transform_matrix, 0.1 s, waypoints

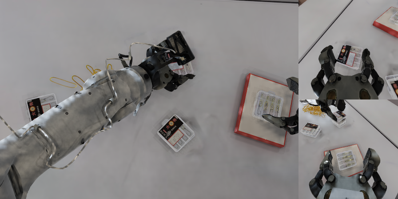R 373 -228 90, 60 68 -41, 79 -60 16, 101. L 480 -10 57, 52 -74 -42, -85 -51 -16, 84. Camera 152 200 883, 26 -15 -95, -4 -99 14
right matrix: 0.141 0.785 0.603 0.373 0.420 -0.599 0.682 -0.228 0.897 0.157 -0.414 0.090; gripper: 0.101
left matrix: 0.096 -0.848 0.521 0.480 -0.440 -0.505 -0.742 -0.010 0.893 -0.158 -0.422 0.057; gripper: 0.084

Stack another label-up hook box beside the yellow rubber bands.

right matrix: 0.141 0.784 0.605 0.373 0.421 -0.600 0.680 -0.229 0.896 0.159 -0.414 0.090; gripper: 0.102
left matrix: 0.097 -0.848 0.520 0.482 -0.439 -0.506 -0.743 -0.010 0.893 -0.156 -0.421 0.074; gripper: 0.060
